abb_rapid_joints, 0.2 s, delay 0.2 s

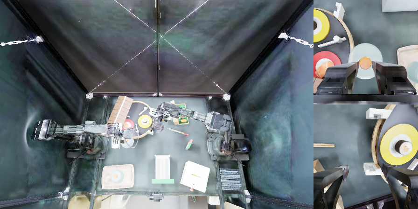R joints -22 20 -13 5 74 -100, 163 -3 167, -2 17 -99, 22 96 16, 55. L joints 3 -32 40 -2 61 5, 7 210 205, -2 -35 -93, -100 3 1, 22. Camera -221 -1 1245, 42 1 -91, 1 -100 0
T_ROB_R: MoveAbsJ [-21.9,19.8,-13.3,5.4,73.7,-99.7], vmax, fine, tool0;
T_ROB_R: g_MoveTo 55.0;
T_ROB_L: MoveAbsJ [3.5,-31.9,40.1,-2.5,60.9,5.1], vmax, fine, tool0;
T_ROB_L: g_MoveTo 22.2;

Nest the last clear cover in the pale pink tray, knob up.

T_ROB_R: MoveAbsJ [-22.0,32.1,-33.0,4.0,80.4,-115.9], vmax, fine, tool0;
T_ROB_L: MoveAbsJ [-17.0,-35.2,43.1,4.7,62.0,-14.4], vmax, fine, tool0;
T_ROB_L: g_MoveTo 7.9;
